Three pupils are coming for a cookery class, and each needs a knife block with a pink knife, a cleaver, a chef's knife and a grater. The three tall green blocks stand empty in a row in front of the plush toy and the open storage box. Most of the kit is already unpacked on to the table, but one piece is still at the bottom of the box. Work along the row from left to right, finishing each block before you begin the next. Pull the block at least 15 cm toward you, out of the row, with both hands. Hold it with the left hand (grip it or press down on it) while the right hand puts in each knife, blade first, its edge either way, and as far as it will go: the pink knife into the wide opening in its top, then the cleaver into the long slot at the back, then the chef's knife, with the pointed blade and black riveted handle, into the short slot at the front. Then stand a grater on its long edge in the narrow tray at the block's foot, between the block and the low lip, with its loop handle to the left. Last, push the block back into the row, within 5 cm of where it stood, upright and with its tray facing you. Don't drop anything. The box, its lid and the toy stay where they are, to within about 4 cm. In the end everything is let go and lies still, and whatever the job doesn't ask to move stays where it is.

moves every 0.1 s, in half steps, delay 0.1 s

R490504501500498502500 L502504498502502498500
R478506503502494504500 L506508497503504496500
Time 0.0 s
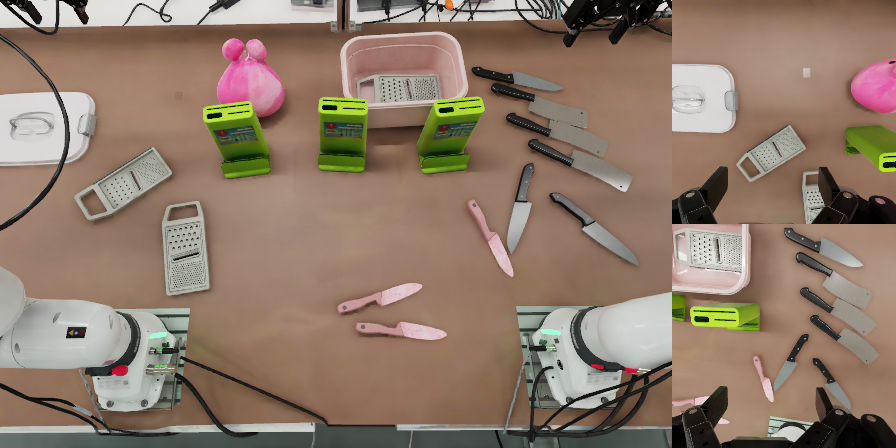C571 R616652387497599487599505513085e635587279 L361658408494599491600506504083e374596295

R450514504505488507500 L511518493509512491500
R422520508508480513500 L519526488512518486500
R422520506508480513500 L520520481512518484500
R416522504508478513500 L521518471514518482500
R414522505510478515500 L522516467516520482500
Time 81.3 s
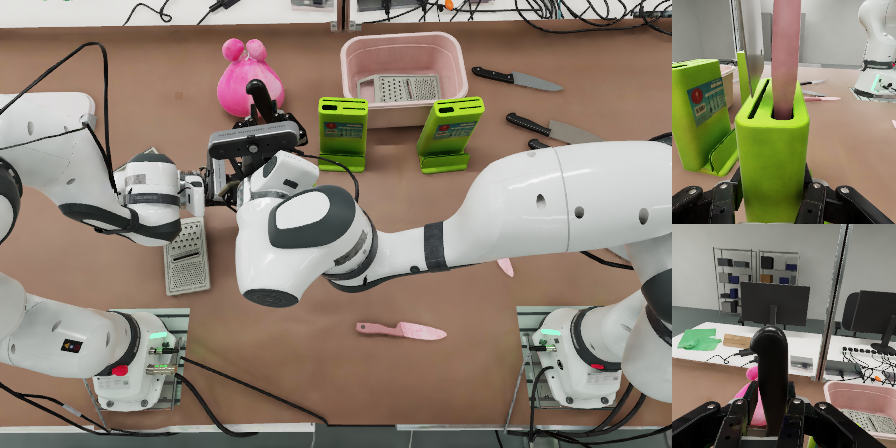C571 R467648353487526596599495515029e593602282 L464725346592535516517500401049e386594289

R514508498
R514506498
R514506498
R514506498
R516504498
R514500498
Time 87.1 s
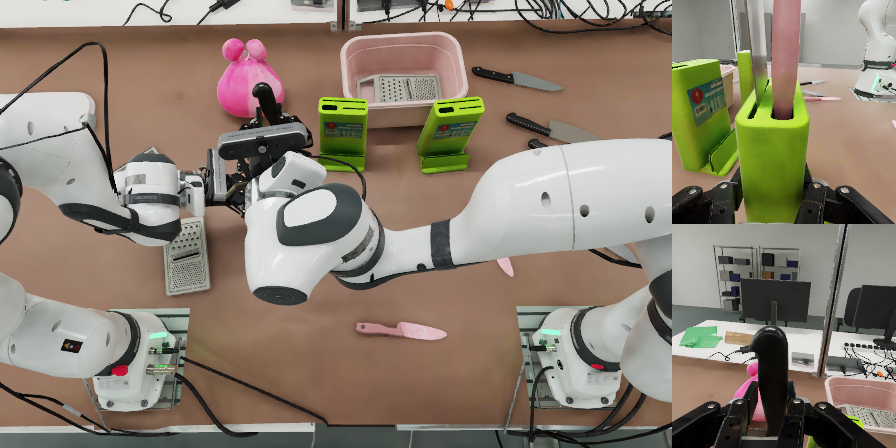C571 R469651353486528595599496516029e594601282 L464725346592535516517500401049e386594289

R502504498
hold
hold
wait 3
R502506498
R504510498
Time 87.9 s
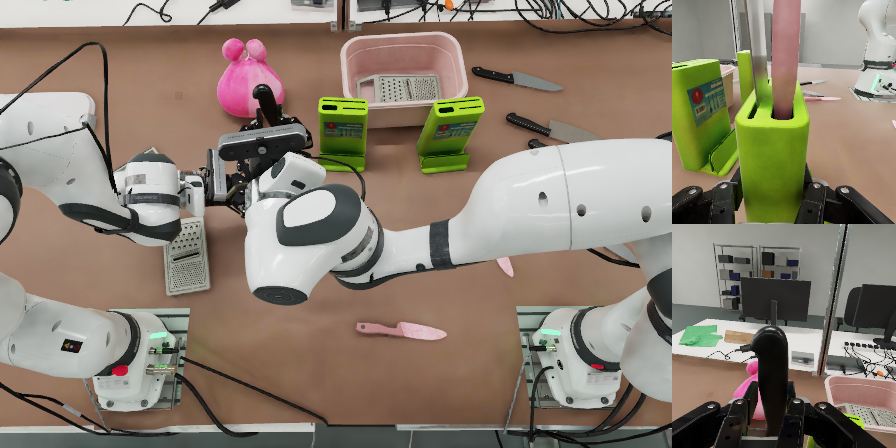C571 R469651353486528595599497516029e594602282 L464725346592535516517500401049e386594289

R510530499
R514546500502498504490
R523566503501498506490
R531578504501498508490
R533586504499496508490
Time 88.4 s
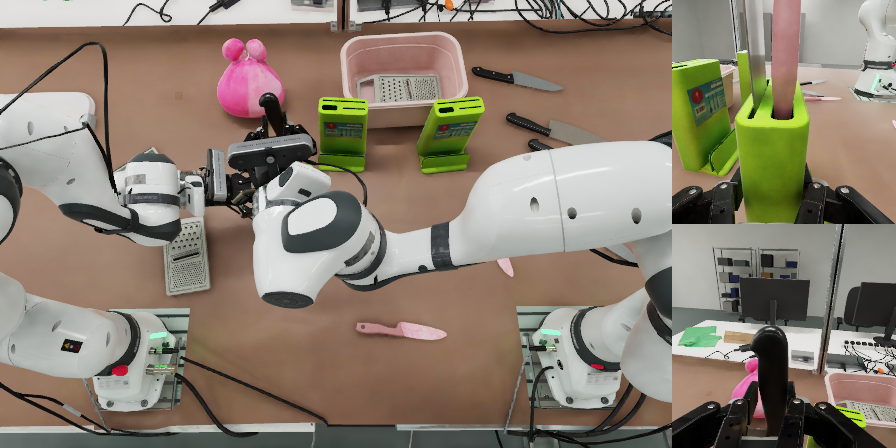C571 R471659353486526595599499515029e594602283 L464725346592535516517500401049e386594289

R533588504499496508490
R527588505499496506490
R521588505497496506490
R513588504
R504582503
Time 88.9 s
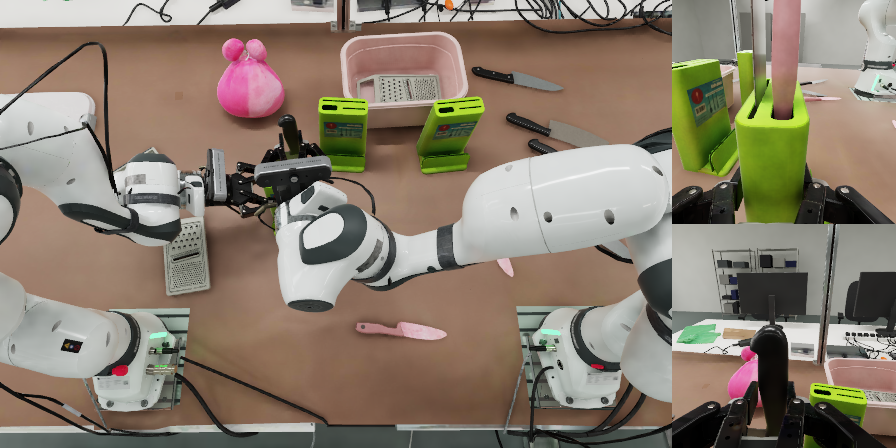C571 R476676353484526595599502516029e593603284 L464725346592535516517500401049e386594289

R502568504
R500556502
R500544502
R500536500
R500528500
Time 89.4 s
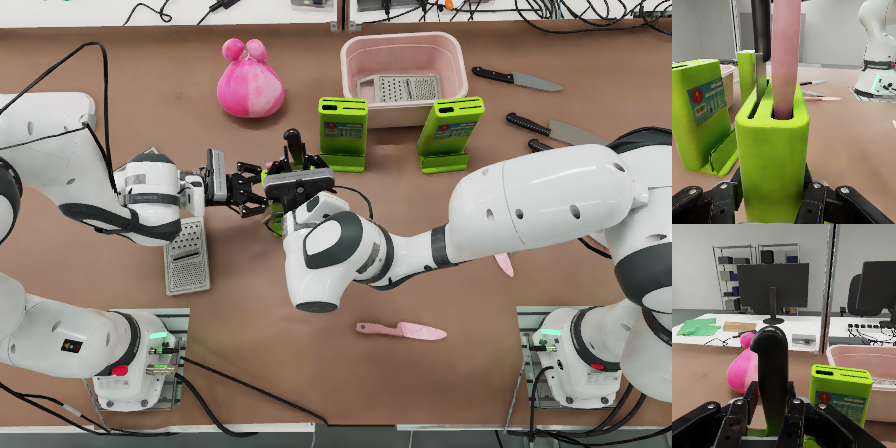C571 R476687354483527595599502517029e590606287 L464725346592535516517500401049e386594289

R500524500
R502520500
R502520500
R502520500
R502518500
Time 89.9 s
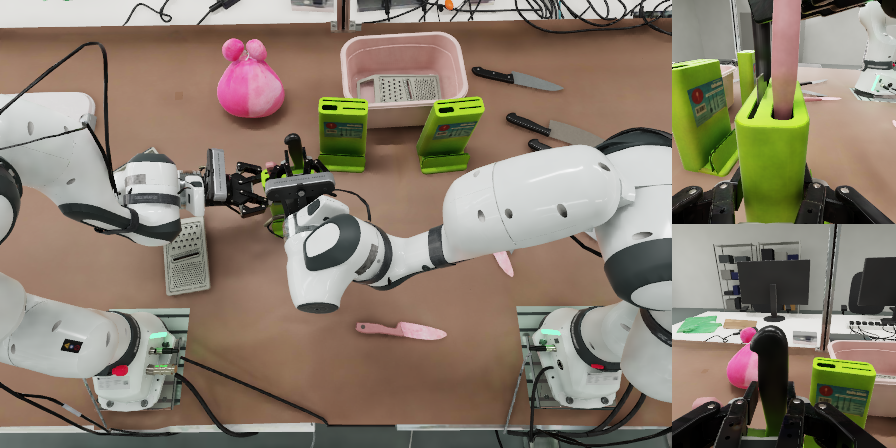C571 R476691354483527595598503517029e589608288 L464725346592535516517500401049e386594289

R502514500
R502508500
R504508500
R504508500
R504508500
R504508500
R504508500
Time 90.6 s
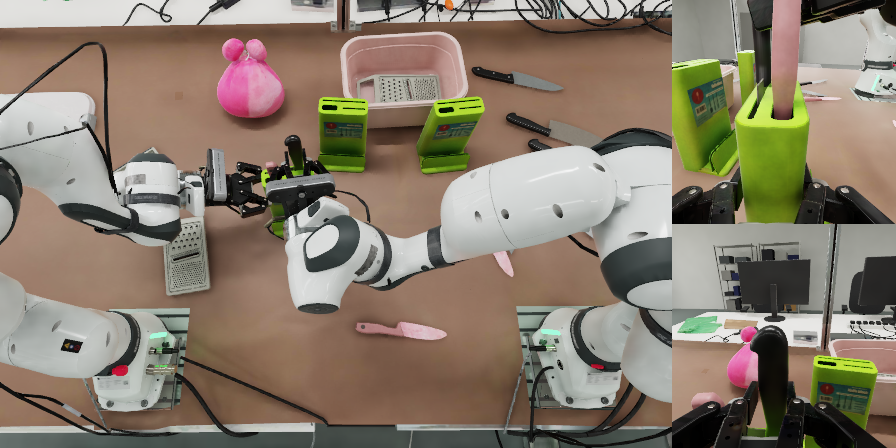C571 R476691354483527595598503517029e588608288 L464725346592535516517500401049e386594289

R504508500
R504508501
R502508502
R502508502
R502508502
R502508502
R502508500500502498514
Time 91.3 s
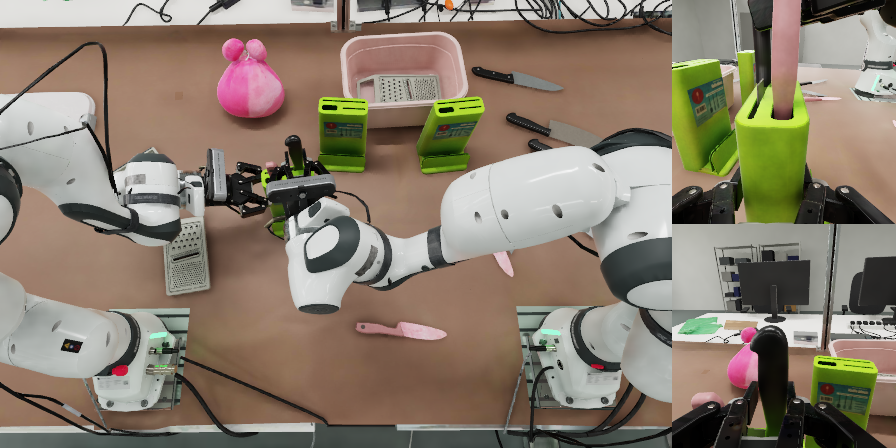C571 R476691354482526595598504517029e588608288 L464725346592535516517500401049e386594289

R502508500500502498511
R502508500500502498511
R502506502500502498506
R500492500
R496480499
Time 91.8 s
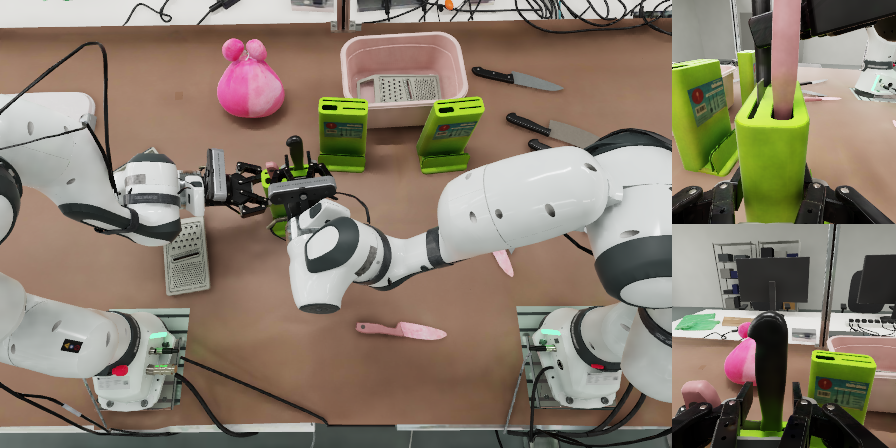C571 R477695354484527595599502517040e587609288 L464725346592535516517500401049e386594289

R494478497
R496480497
R498486496
R502490498
R504494500
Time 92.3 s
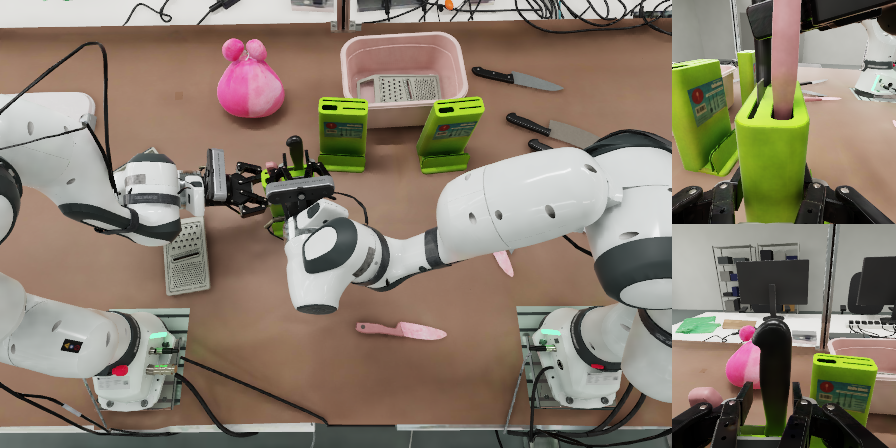C571 R475693354483526595599503516040e587609288 L464725346592535516517500401049e386594289

R504496500
R504500500
R507500491
R508500485
R514494464
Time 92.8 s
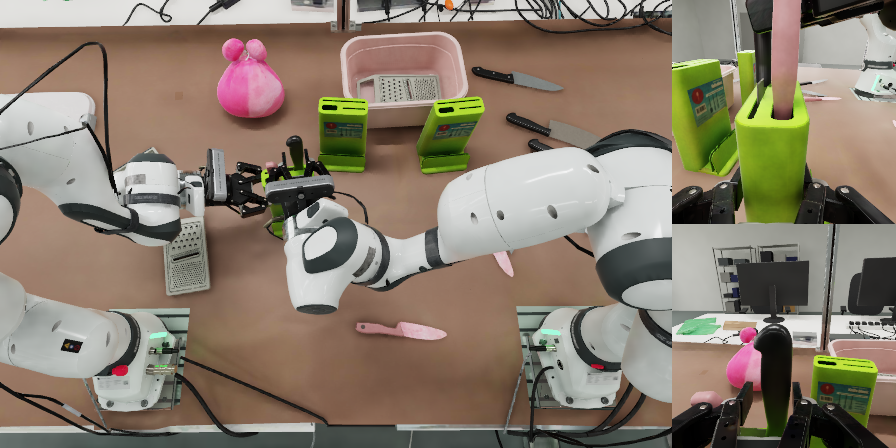C571 R475692354483526595599504517040e588608287 L464725346592535516517500401049e386594289

R519490445496500499500
R542490430490502497500
R563490426484504498500
R560490446488504498500
R574498465484504498500
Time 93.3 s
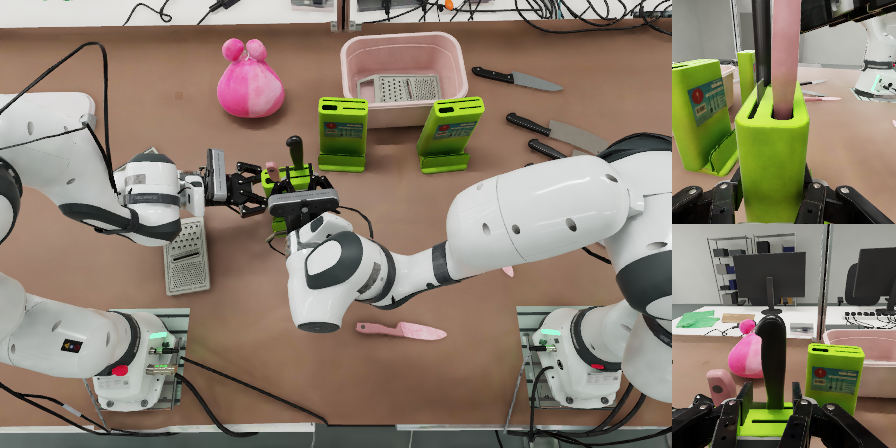C571 R480691343485532594599504514040e591604284 L464725346592535516517500401049e386594289

R586512481477506497500
R595522488471506498500
R602524495469506498500
R605524501469506498500
R607524503471506498500
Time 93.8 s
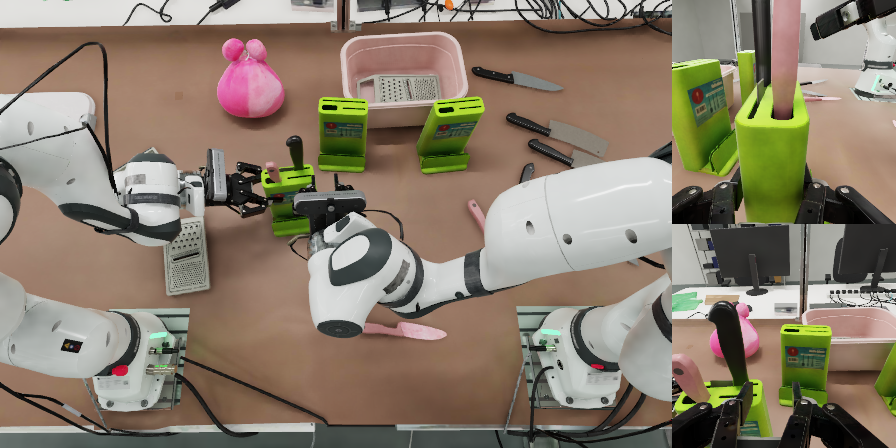C571 R497695340492548587600505506040e602596279 L464725346592535516517500401049e386594289

R585518502480502499500
R583520504480502499510
R585522505478504499510
R594526508476504499510
R576518511482502500500
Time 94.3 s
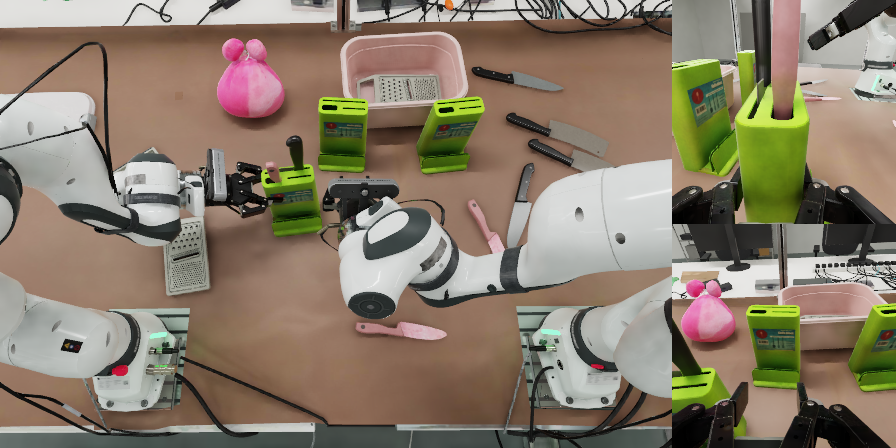C571 R512699342496560580600505501050e611591275 L464725346592535516517500401049e386594289

R580518514482504500500
R584520514480504500500
R593524515476504501500
R576516513482504502500
R578514514482504502500
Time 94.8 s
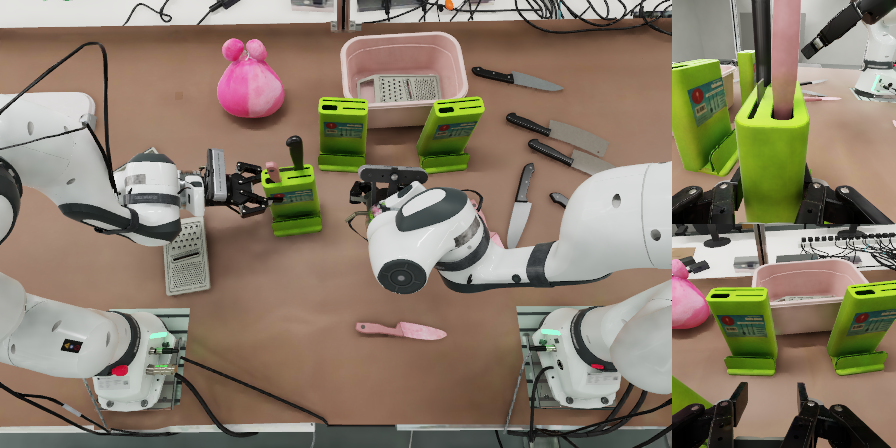C571 R527704345500569572600504496050e618588270 L464725346592535516517500401049e386594289

R582518512482504502500
R588522513478504503500
R574516513482504502500
R576516513482504502500
R578516512482504502500
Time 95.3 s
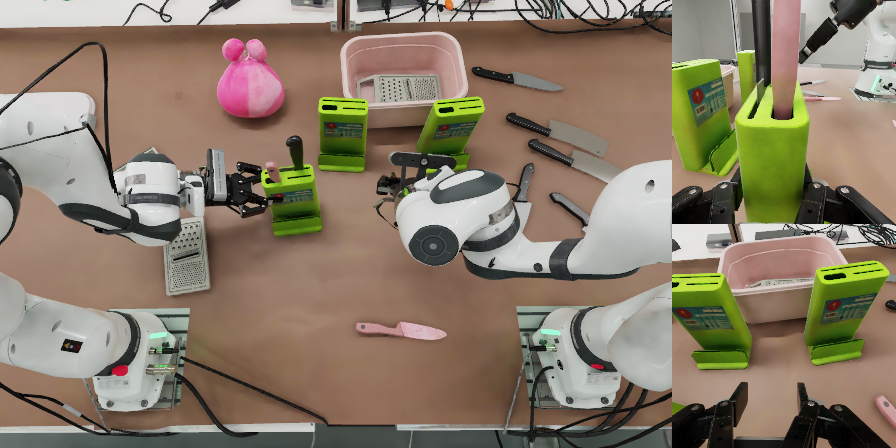C571 R541709348503577563600503491050e624587267 L464725346592535516517500401049e386594289

R586520513480504502500
R572516511484502504500
R574516513484502504500
R578518510483504506500
R586520511480504504500
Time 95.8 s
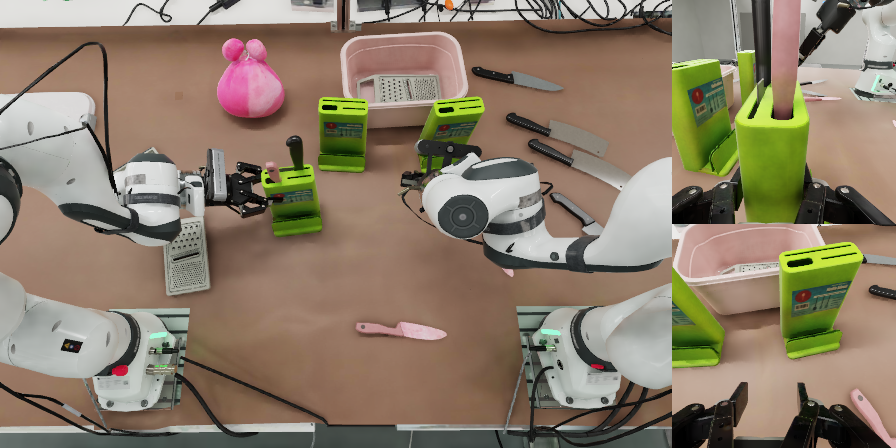C571 R554714350506583555599502487050e627586265 L464725346592535516517500401049e386594289

R570514511485504506500
R572514511487504506500
R574516511485504506500
R584520510483504506500
R570514509487502506500
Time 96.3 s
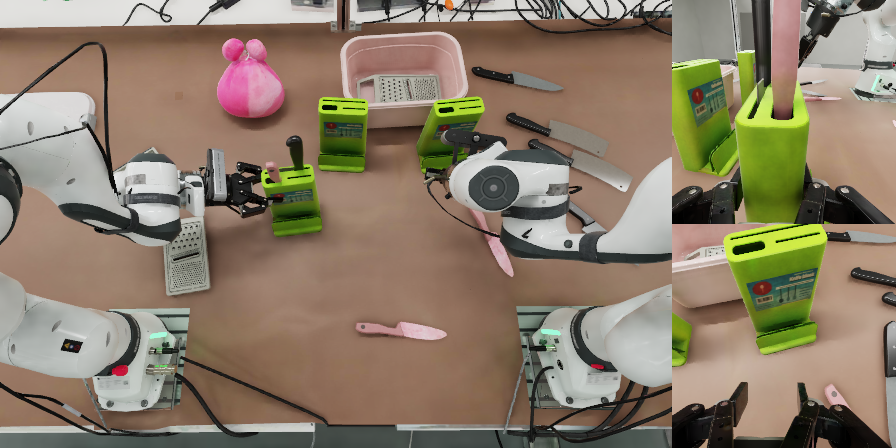C571 R570719353507590544598501482050e631585265 L464725346592535516517500401049e386594289

R572514511487502506500
R574514511485504506500
R582518512485504508500
R566512512489502507500
R570516511489504507500
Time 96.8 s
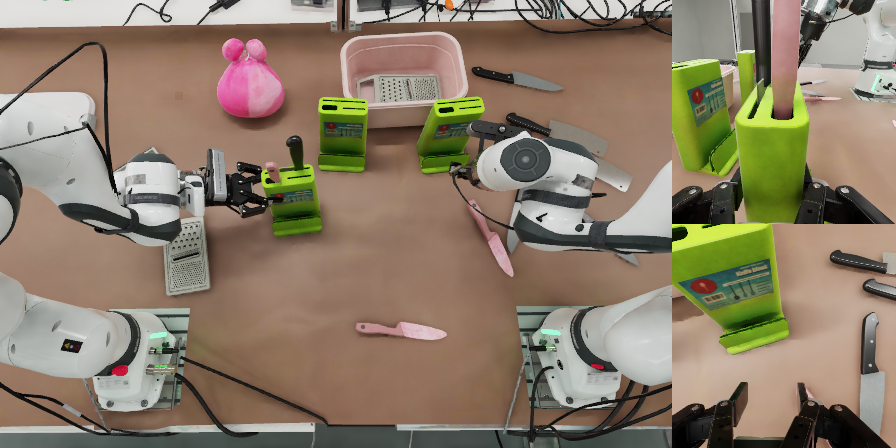C571 R584724355508594534598500478050e634585266 L464725346592535516517500401049e386594289

R572518511487504508500
R580520514485504508500
R566516514489504507500
R568520514487504508500
R570526513487504508500
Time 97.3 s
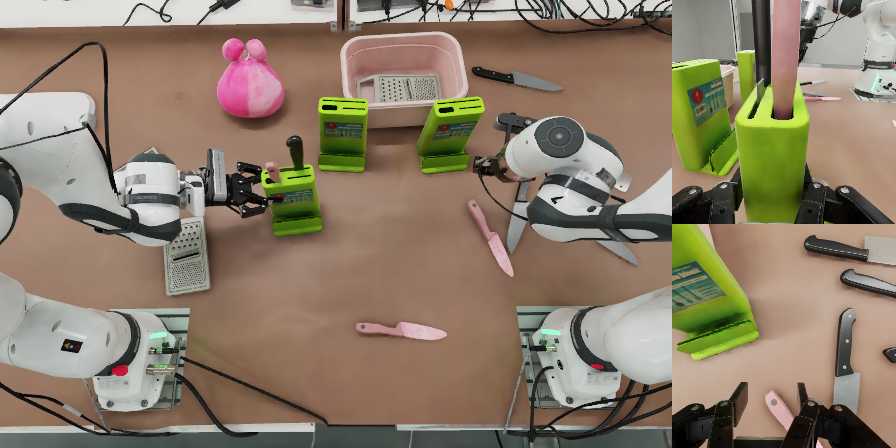C571 R598727357507597524597500475050e636585267 L464725346592535516517500401049e386594289

R579532516485504508500
R564528516487504506500
R567536520485504506500
R569540522483506506500
R580546524481506506500
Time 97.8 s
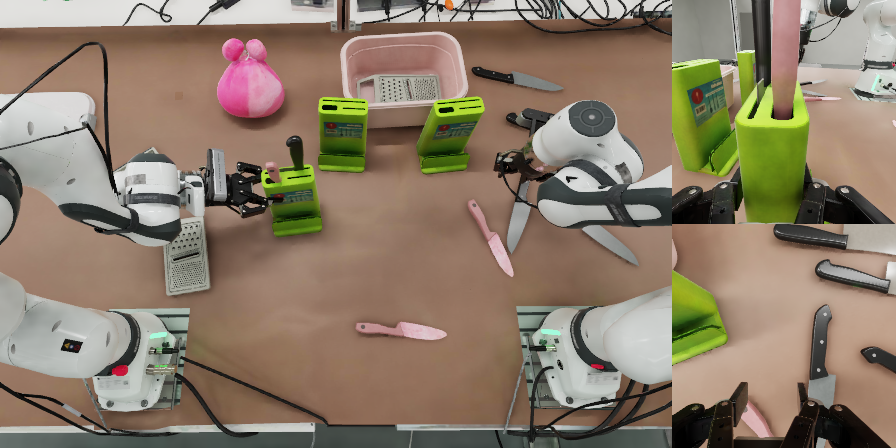C571 R612732357503599514596501471050e638586271 L464725346592535516517500401049e386594289

R566540526484506504500
R562546529484506502500
R556550527484506502500
R556554527484504502500
R550548526486504500500
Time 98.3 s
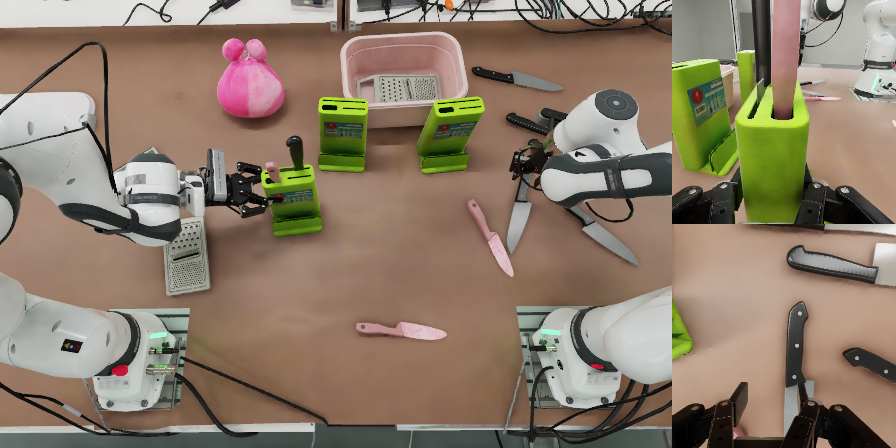C571 R622739358499600504594502467050e636587279 L464725346592535516517500401049e386594289

R539546525490502497500
R529542523492502499500
R521540522494502499500
R519536520
R519532522
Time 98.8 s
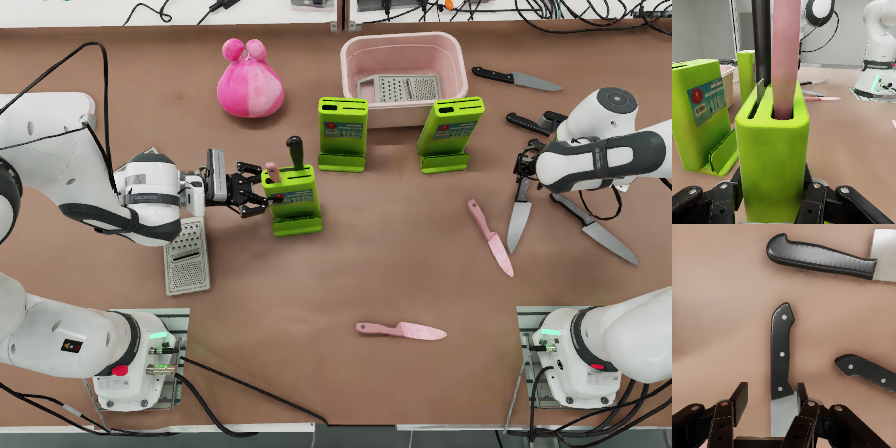C571 R625745359499600498594500465050e633589286 L464725346592535516517500401049e386594289

R517528522
R515528522
R513528523
R511528521
R509522521
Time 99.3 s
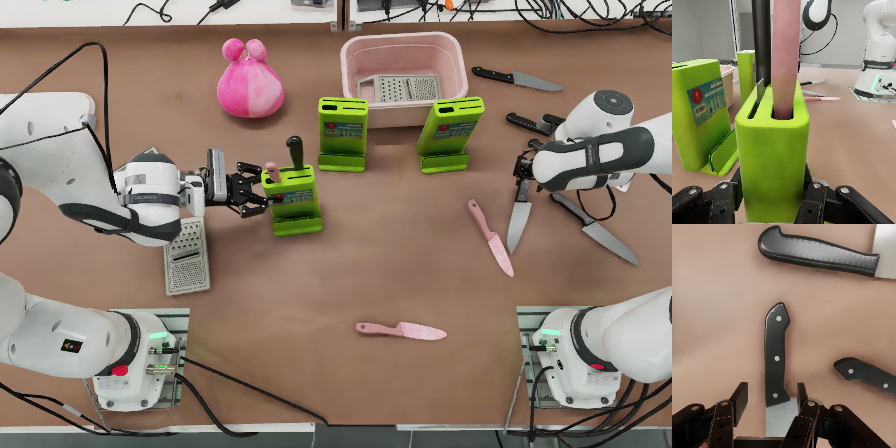C571 R626748359499600498594500465050e632590289 L464725346592535516517500401049e386594289

R507518521
R507514521
R507510521
R507510521
R507510521
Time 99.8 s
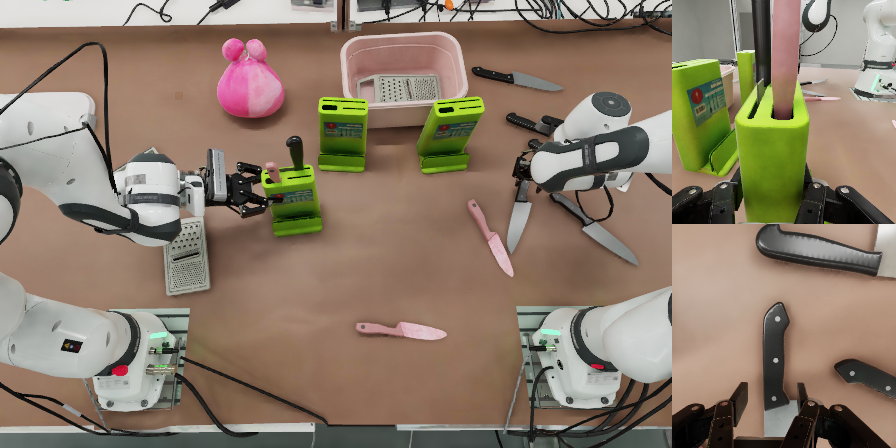C571 R627749359500600498594500465050e631591291 L464725346592535516517500401049e386594289

R506510517
R506510513
R503506508
hold
hold
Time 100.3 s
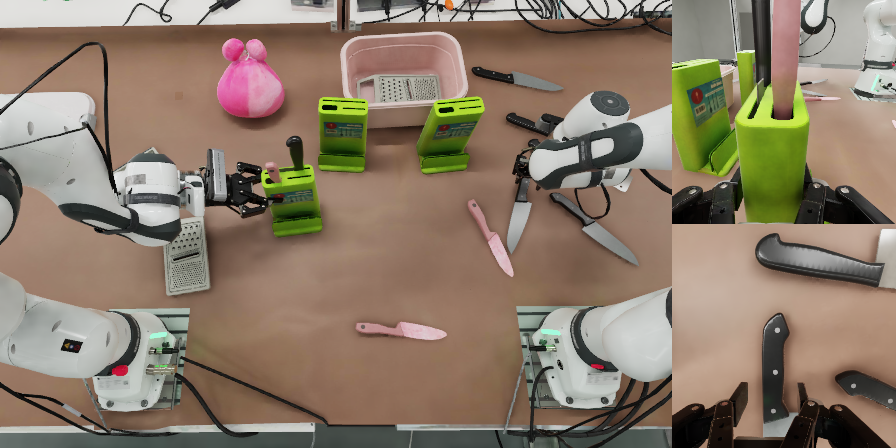C571 R628751362500600499594499465050e631592293 L464725346592535516517500401049e386594289

R498496498
R498496496
R498496496
R498496496
R500496496
R500496496
R500496496
R500496496
R500496496
R500496496
R500496496
R500496496
R500496496
R500496496
R500496498
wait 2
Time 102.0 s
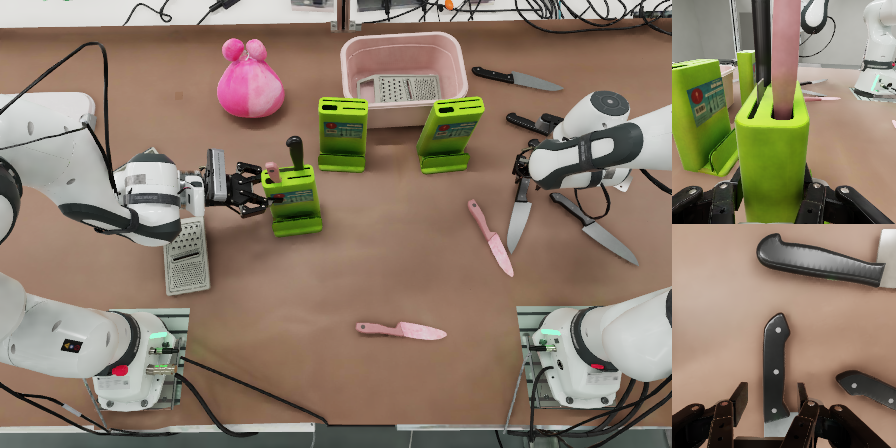C571 R627750361500600499594500465050e631592293 L464725346592535516517500401049e386594289

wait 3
R500506500498500500500
R500510500498498500500
R500516500
R500522500
R500524500
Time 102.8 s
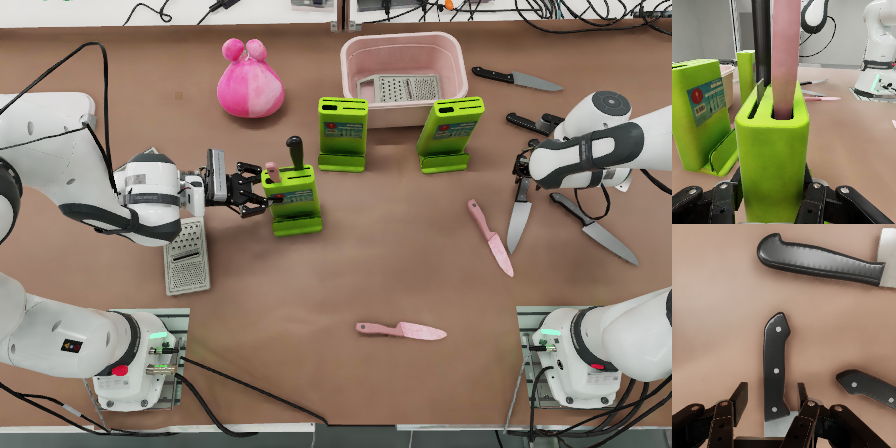C571 R627750361499600499594500465050e631592293 L464725346592535516517500401049e386594289

R500530502
R500534504
R503536506
R503540506
R505540507
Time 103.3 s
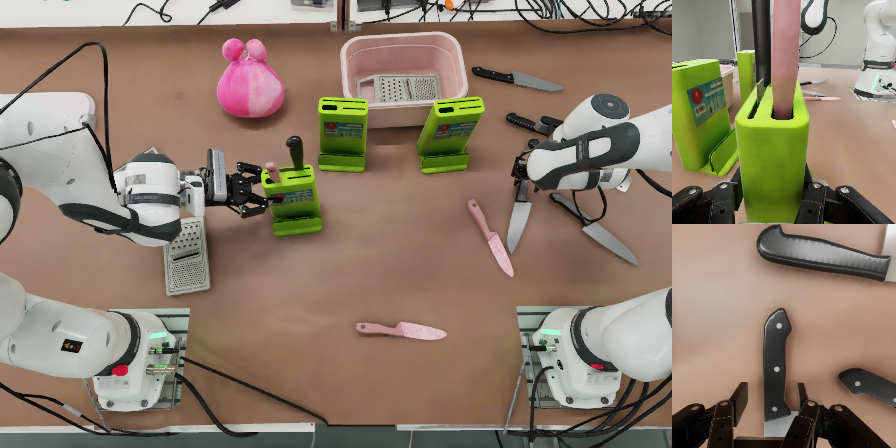C571 R627752360499600499594501466050e630592294 L464725346592535516517500401049e386594289

R503540508
R503534510
R503528510
R503522512
R501520512
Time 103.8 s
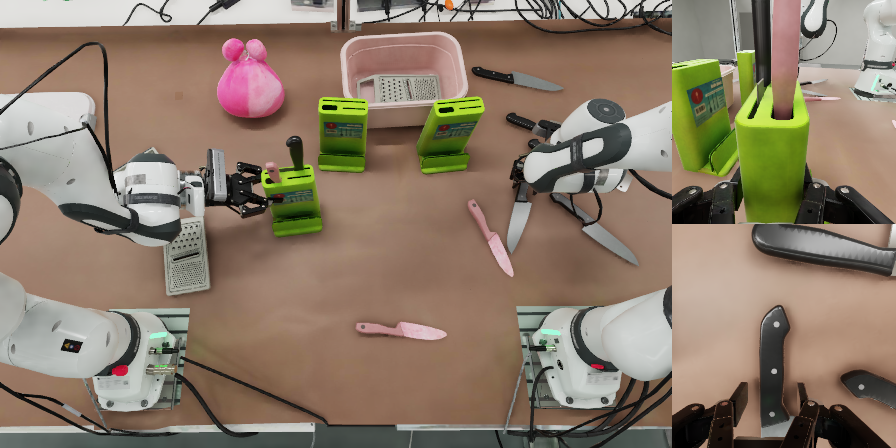C571 R627755360499600499594500466050e629594297 L464725346592535516517500401049e386594289

R502520514
R501520512
R501518512
R501516512
R501510508
R501504506
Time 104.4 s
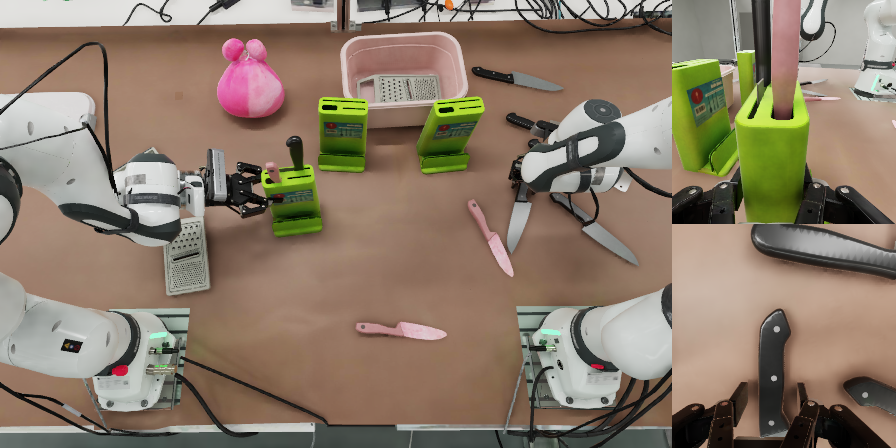C571 R627757361500600498594500466050e628595299 L464725346592535516517500401049e386594289

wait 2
R500496496
R500496496
R500496496
R500496496
R500496496
R500496496
R500496496
R500496496
R500496496
R500496496
R500496496
R500496496
R500496496
R500496496500500500460
R500496496500500500460
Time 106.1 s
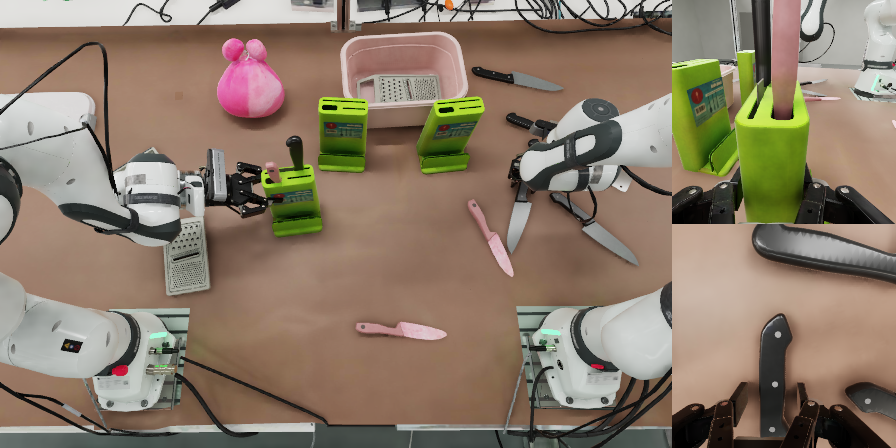C571 R627757362500600498594500466042e628595300 L464725346592535516517500401049e386594289

R500496496500500500460
R501502494498500500467
R501502496498500500474
R502502498498500500474
R502502498498500500474
